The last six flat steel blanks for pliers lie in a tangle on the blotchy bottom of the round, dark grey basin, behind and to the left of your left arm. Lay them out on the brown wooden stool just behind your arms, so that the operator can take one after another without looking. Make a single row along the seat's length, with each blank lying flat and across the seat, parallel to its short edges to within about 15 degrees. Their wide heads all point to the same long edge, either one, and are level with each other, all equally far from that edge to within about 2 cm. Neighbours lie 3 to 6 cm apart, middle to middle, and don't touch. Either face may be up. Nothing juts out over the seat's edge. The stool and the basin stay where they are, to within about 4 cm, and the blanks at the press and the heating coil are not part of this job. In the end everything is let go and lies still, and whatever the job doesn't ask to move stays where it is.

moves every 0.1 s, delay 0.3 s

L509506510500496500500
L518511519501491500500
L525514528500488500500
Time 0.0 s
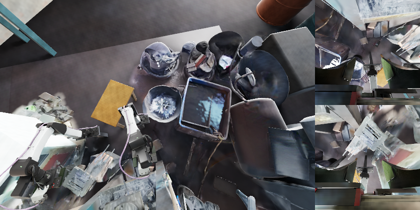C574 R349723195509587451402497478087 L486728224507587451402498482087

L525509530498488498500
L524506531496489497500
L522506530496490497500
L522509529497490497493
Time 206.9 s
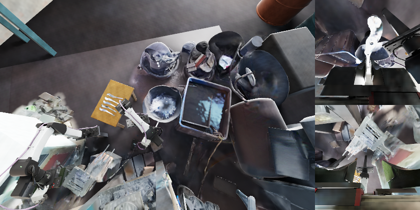C574 R349723195509587451403497478087 L496782268500600507415496552011

L466497476499506500490
L463498478499506500490
L461498480499506500490
L460498484499505500490
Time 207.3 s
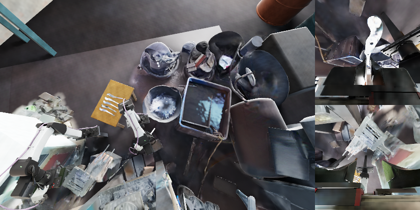C574 R349723195509587451403497478087 L484782256502600507424497565011

L459498488499505501490
L458498491499505501490
L456498495499506501490
L455499498499506501490
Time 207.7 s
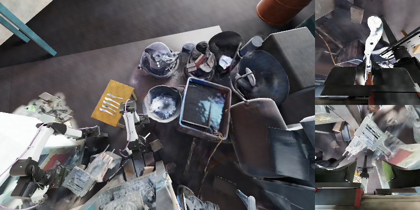C574 R349723195509587451403497478087 L473782250503600507433497574011

L456499501500506501490
L457498506500506501490
L457498509500506501490
L457498512500506501490
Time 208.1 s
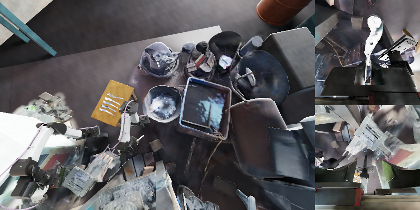C574 R349723195509587451403497478087 L458782248505600506445498583011

L459499517500506501490
L460499520500506501490
L461499523500506502490
L463500525500506502490
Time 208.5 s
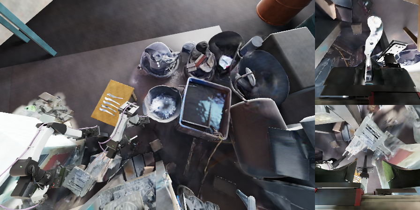C574 R349723195509587451403497478087 L443782250506600504457498590011

L464501526500506501490
L465501527500506501490
L464503527500506502490
L465504528500506502490
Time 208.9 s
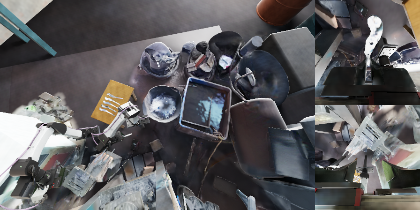C574 R349723195509587451403497478087 L428782258507600503472499596011

L464505528500507503490
L462507527499507504490
L460509526499507505490
L459510526499507505490
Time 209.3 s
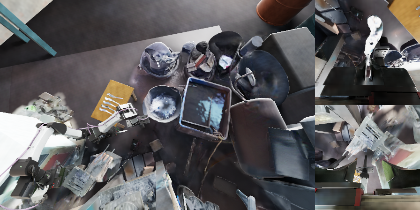C574 R349723195509587451403497478087 L419783267509600503484498599011

L459513526499507506490
L459514526500508506490
L459515527500508506490
L458517527500508506490
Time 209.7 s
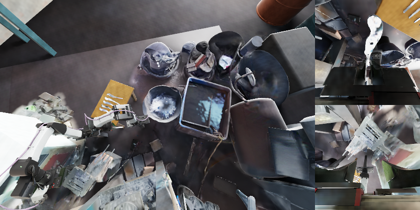C574 R349723195509587451403497478087 L409786277511599502498498600011

L458518527501509506490
L459519527501509506490
L459520527501509506490
L459521527501509506490
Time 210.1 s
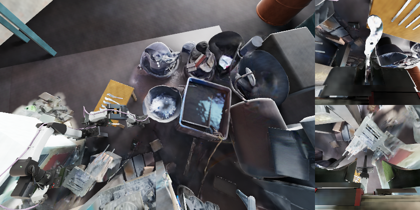C574 R349723195509587451403497478087 L399791286512599500512499599011

L460522527501509506490
L462524526501506506490
L463526526502502506490
L463527526502500505490
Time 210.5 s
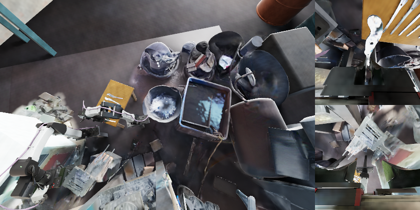C574 R349723195509587451403497478087 L388797295511599498525499597011

L466531524502498505490
L469534522502497505490
L475533518502497505490
L480531513502497505490
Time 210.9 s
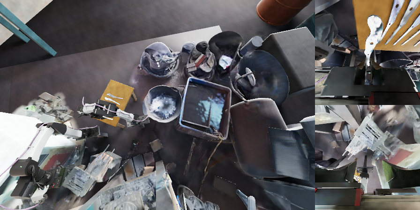C574 R349723195509587451403497478087 L379805303511599498531499595011

L483528509502497505490
L486524507502498505490
L487521506502498505490
L489516506502498505490
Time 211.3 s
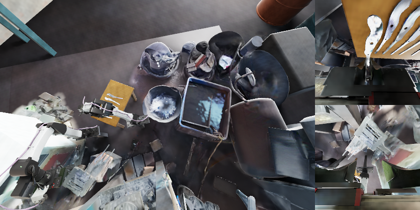C574 R349723195509587451403497478087 L375815307511599498530499595011

L491514505502498504490
L493514504502498503490
L495515504501498503490
L496515504501498503490
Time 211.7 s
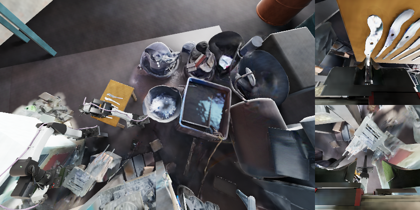C574 R349723195509587451403497478087 L373820308509600498530499596011

L496515503501499503490
L498515502
L500513501
L501511501
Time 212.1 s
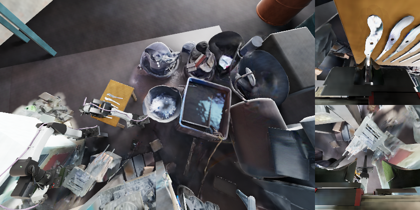C574 R349723195509587451403497478087 L371823308508600498529499596011

L502509501
L502508501
L503508501
L503508501
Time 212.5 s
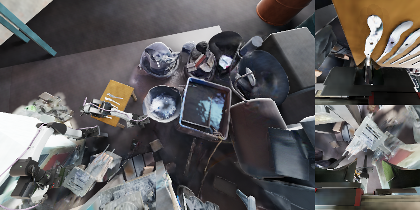C574 R349723195509587451403497478087 L370824309506600498529500596011

L503507501
L501505501
L499502501
hold
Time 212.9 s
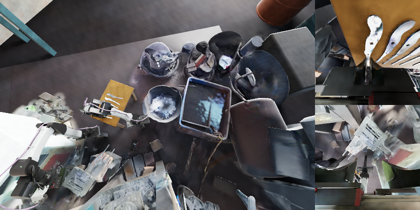C574 R349723195509587451403497478087 L371825308506600498529500596011

hold
hold
hold
L502502501
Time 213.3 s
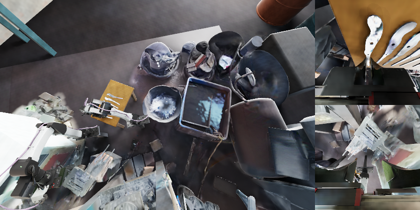C574 R349723195509587451403497478087 L371826309506600499529500596011

L503504502
L504505502
L504506502
L502504501500500499514
L501503500500500500514
L500502500500500500513
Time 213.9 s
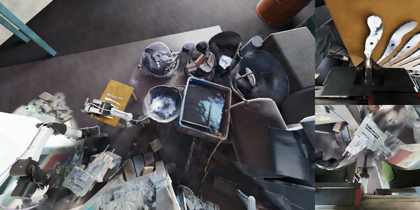C574 R349723195509587451403497478087 L372827309506600499529499596011

L501502502
L501502502
L501502502
L501495502
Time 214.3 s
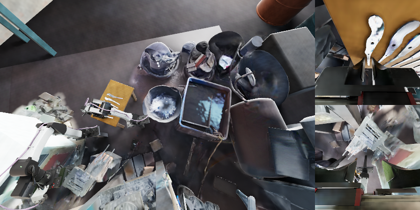C574 R349723195509587451403497478087 L372827309506600498529500596023

L501488502
L501470502
L501451502
L500434501
L496420501
L497417501
L503419499
L509441498
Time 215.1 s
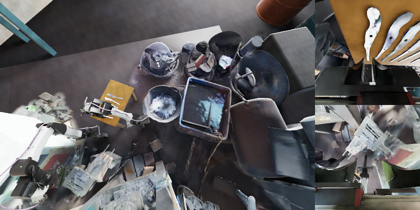C574 R349723195509587451403497478087 L372820310507600499529499596024

L512460497499500497500
L513475496499500497500
L509479497
L505480498
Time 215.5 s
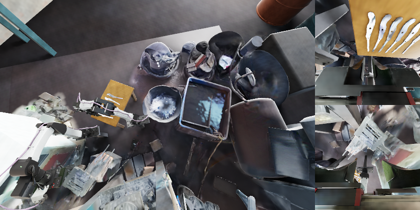C574 R349723195509587451403497478087 L369803310504600500528499596024

L504480498
L502481499
L499484499
L498491499
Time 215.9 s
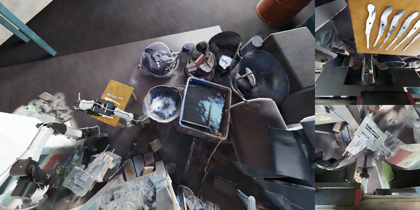C574 R349723195509587451403497478087 L372801310508600499528499596024

hold
L501503499
L500503499
L500503499
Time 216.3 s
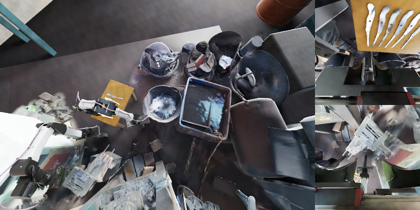C574 R349723195509587451403497478087 L372796310506600500528499596024

L500503499
L500503499
L500503499
L500503499
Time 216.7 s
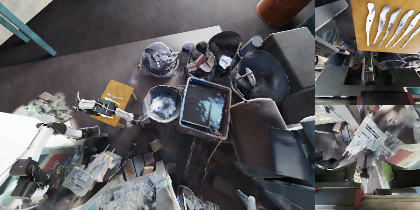C574 R349723195509587451403497478087 L372796310506600500528499596024

L500503499
L500503499
L500503499
L500503499
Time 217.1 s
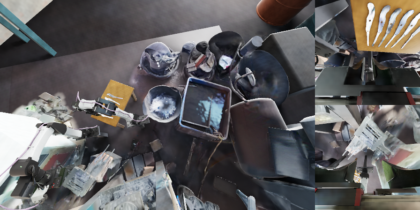C574 R349723195509587451403497478087 L372796310506600500528499596024

L500503499
L500502500
L500503500
L500502500
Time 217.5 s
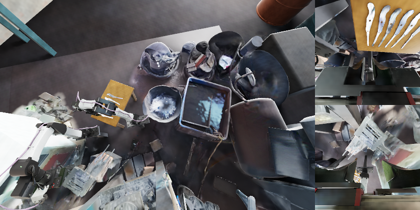C574 R349723195509587451403497478087 L372796310506600500528499596024

L500502500
L499502500
L499502500
L499502500
done
